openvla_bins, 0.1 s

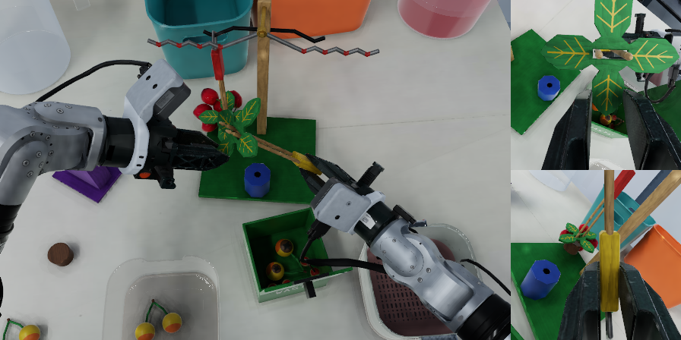R 71 -7 595, -64 -62 45, 56 -78 -27, 12. L -45 -20 507, 80 6 60, 48 54 -70, 22. Camera 682, 0 -45 -89

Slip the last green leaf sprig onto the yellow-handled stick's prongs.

128 128 128 128 128 128 0 129 129 128 128 128 128 139
